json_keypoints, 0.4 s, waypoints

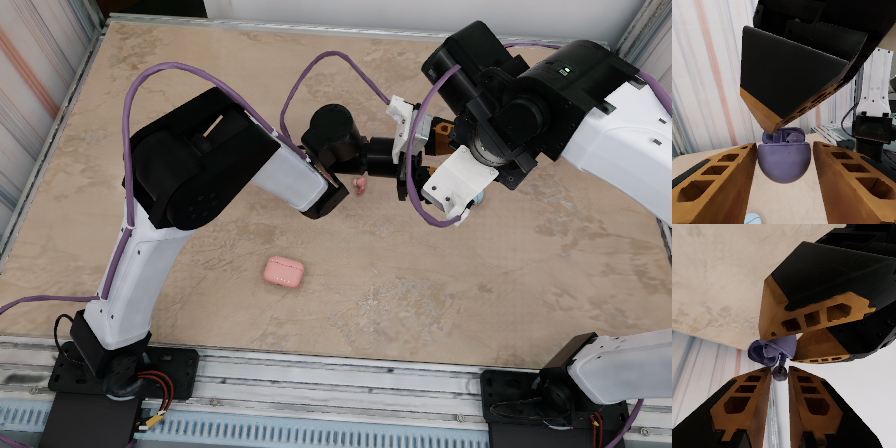R 269 -172 232, 54 -18 -82, 56 81 19, 15. L 267 -155 201, -16 -97 20, -99 14 -9, 49. Camera -125 8 716, 48 1 -87, 6 -100 2
{"right": {"points": [204.6, -150.3, 331.2, 259.5, -185.7, 229.0, 278.8, -157.6, 235.5]}, "left": {"points": [285.7, -38.6, 177.3, 232.7, -149.8, 197.9, 301.0, -159.7, 203.8]}}

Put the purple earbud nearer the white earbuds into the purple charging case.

{"right": {"points": [202.3, -150.3, 331.5, 258.4, -183.2, 229.5, 275.4, -158.5, 235.5]}, "left": {"points": [285.3, -38.7, 177.5, 234.8, -150.3, 198.1, 298.3, -159.4, 203.7]}}
